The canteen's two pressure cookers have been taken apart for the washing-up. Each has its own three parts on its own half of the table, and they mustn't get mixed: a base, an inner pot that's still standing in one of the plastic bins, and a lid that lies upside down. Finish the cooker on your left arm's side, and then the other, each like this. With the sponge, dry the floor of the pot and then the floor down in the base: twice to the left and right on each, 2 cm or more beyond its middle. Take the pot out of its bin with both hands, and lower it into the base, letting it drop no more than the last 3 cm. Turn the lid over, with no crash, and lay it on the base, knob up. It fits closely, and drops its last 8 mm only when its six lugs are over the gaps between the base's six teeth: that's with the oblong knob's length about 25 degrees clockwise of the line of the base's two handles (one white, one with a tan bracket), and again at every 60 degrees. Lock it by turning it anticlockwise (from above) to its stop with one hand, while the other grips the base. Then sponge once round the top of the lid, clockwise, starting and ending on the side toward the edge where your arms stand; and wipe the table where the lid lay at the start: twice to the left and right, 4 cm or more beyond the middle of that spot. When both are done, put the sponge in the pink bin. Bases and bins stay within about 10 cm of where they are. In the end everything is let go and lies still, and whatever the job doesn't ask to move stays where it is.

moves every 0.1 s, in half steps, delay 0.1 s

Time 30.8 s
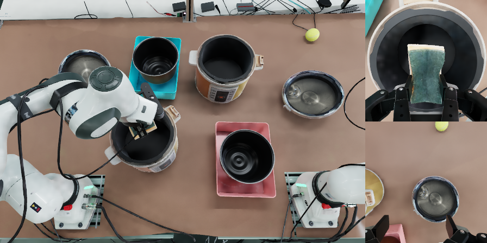C571 R644647400498600496598501483088e642593286 L460694312501600500550499414044e373593236

L496500496
hold
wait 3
L498546500
L496594498
L496640498
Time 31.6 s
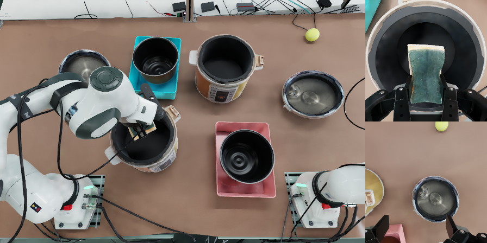C571 R644647400498600496598501483088e642593286 L459696312500600499551499414044e374592238

L498672498
L500694496
L502706496
L506668496
L506630498
